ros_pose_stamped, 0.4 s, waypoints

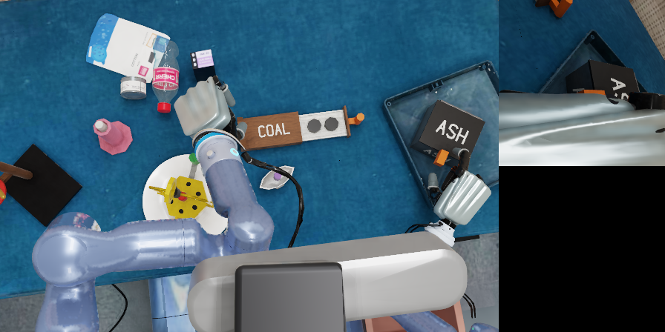R 380 -418 88, 77 22 -60, 61 -52 59, 60, tips -36 73 135, -34 152 133, -28 83 92, -42 84 79, -72 97 92. L 464 12 302, 9 -60 -79, 91 37 -18, 37, tips 17 78 125, 15 137 127, 15 85 84, 29 85 71, 58 99 87. Camera 239 3 1121, 16 -1 -99, -6 -100 0
right_pose: {position: {x: 0.3801, y: -0.4180, z: 0.0879}, orientation: {x: 0.759, y: 0.472, z: 0.431, w: 0.124}}
right_gripper: {position: 0.0604}
right_thumb: {thumb_x: -0.0362, thumb_y: 0.0727, thumb_z: 0.1347}
right_index: {index_x: -0.0341, index_y: 0.1520, index_z: 0.1331}
right_middle: {middle_x: -0.0278, middle_y: 0.0833, middle_z: 0.0919}
right_ring: {ring_x: -0.0420, ring_y: 0.0843, ring_z: 0.0786}
right_little: {little_x: -0.0716, little_y: 0.0974, little_z: 0.0925}
left_pose: {position: {x: 0.4643, y: 0.0116, z: 0.3022}, orientation: {x: 0.505, y: 0.800, z: -0.244, w: 0.211}}
left_gripper: {position: 0.0370}
left_thumb: {thumb_x: 0.0173, thumb_y: 0.0785, thumb_z: 0.1250}
left_index: {index_x: 0.0151, index_y: 0.1370, index_z: 0.1274}
left_middle: {middle_x: 0.0150, middle_y: 0.0849, middle_z: 0.0844}
left_ring: {ring_x: 0.0292, ring_y: 0.0852, ring_z: 0.0710}
left_little: {little_x: 0.0578, little_y: 0.0988, little_z: 0.0872}

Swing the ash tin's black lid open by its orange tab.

right_pose: {position: {x: 0.3889, y: -0.4212, z: 0.0849}, orientation: {x: 0.764, y: 0.449, z: 0.446, w: 0.123}}
right_gripper: {position: 0.0674}
right_thumb: {thumb_x: -0.0362, thumb_y: 0.0730, thumb_z: 0.1346}
right_index: {index_x: -0.0341, index_y: 0.1516, index_z: 0.1331}
left_pose: {position: {x: 0.4474, y: -0.0077, z: 0.2553}, orientation: {x: 0.523, y: 0.785, z: -0.267, w: 0.200}}
left_gripper: {position: 0.0436}
left_thumb: {thumb_x: 0.0171, thumb_y: 0.0792, thumb_z: 0.1247}
left_index: {index_x: 0.0150, index_y: 0.1366, index_z: 0.1273}
